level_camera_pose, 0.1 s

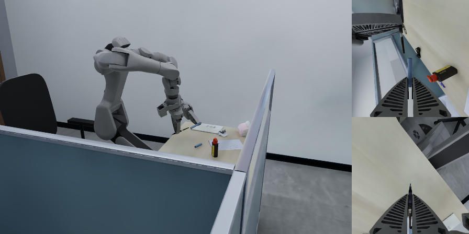R 7 696 1664, 10 96 27, -44 -21 87, 8. L 135 674 1740, 44 20 -88, 23 92 32, 9. Camera 869, 0 34 94, 100 0 0
R502674666510596527456479587008 L534668685544520412523592532009

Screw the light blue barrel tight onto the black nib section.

R502674666510596527456480587000 L534668685545520413513595529000
